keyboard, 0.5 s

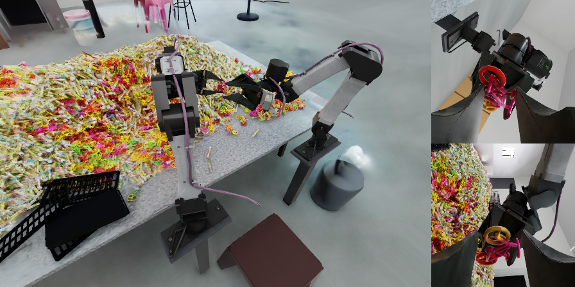R 48 412 657, -83 -8 -55, 10 -99 -1, 53. L 17 413 694, 83 41 38, 16 -83 53, 37. Camera 686, 0 72 69, 100 0 0

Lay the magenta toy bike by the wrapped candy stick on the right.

L> x6
